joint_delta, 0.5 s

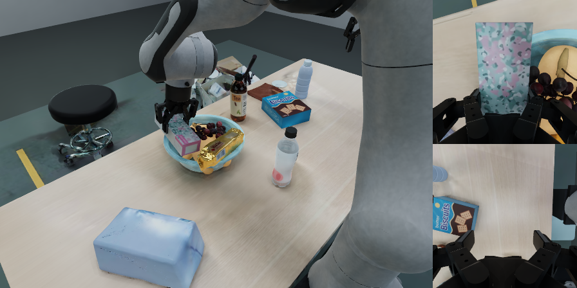R joints -1 -41 0 -153 0 112 45, 329 -256 315, 0 1 -100, -100 2 0, 85. L joints 9 21 -9 -118 19 139 -52, 600 280 128, 4 16 -99, -11 -98 -16, 56. Camera -19 624 639, 59 -49 -64, -64 -77 0

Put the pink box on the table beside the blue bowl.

L509470497507480465528461
